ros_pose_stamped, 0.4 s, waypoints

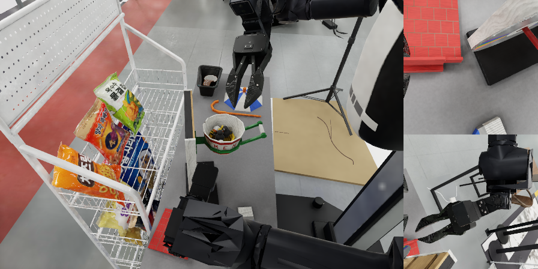R 405 116 393, 14 83 -54, 91 -32 -26, 25. L 488 310 114, 1 -36 -93, -97 21 -9, 23. Camera 433 588 763, 9 -69 -71, -99 -13 -1
right_pose: {position: {x: 0.4050, y: 0.1164, z: 0.3930}, orientation: {x: -0.751, y: -0.454, z: -0.313, w: 0.363}}
right_gripper: {position: 0.0252}
left_pose: {position: {x: 0.4883, y: 0.3097, z: 0.1144}, orientation: {x: 0.613, y: -0.769, z: 0.145, w: 0.109}}
left_gripper: {position: 0.0229}

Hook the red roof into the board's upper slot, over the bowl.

right_pose: {position: {x: 0.4049, y: 0.1164, z: 0.3931}, orientation: {x: -0.751, y: -0.454, z: -0.313, w: 0.363}}
right_gripper: {position: 0.0264}
left_pose: {position: {x: 0.5028, y: 0.3151, z: 0.1069}, orientation: {x: 0.628, y: -0.760, z: 0.106, w: 0.134}}
left_gripper: {position: 0.0221}
